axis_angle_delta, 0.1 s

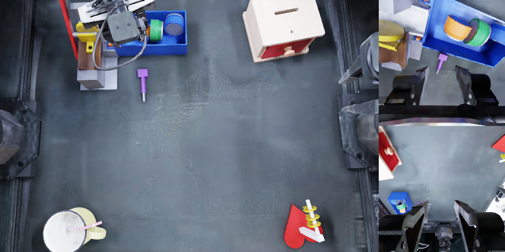R 19 -254 289, 0 43 -90, -100 1 1, 39. L 211 134 115, -29 -6 -95, 32 -95 -4, 47. Camera -108 3 744, 18 0 -98, -2 -100 0

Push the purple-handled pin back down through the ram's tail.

right position: 0.0 0.0 0.0; gripper: 4.0
left position: -1.4 -0.5 -2.4; rotation: -0.14 0.31 -0.94 6.7; gripper: 4.8
